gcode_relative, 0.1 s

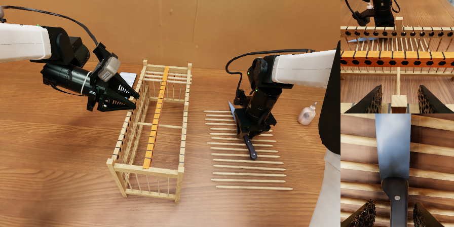R 390 -253 24, -2 0 -100, 18 -98 0, 36. L 350 82 187, -5 -92 -38, -100 4 1, 35. Camera 23 -31 523, 66 3 -75, 7 -100 2

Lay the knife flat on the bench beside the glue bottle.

T1 G91 G1 X0.0 Y0.0 Z0.0 A0.0 B0.0 C0.0 S0.0
T2 G91 G1 X0.0 Y0.0 Z0.0 A0.0 B0.0 C0.0 S0.0
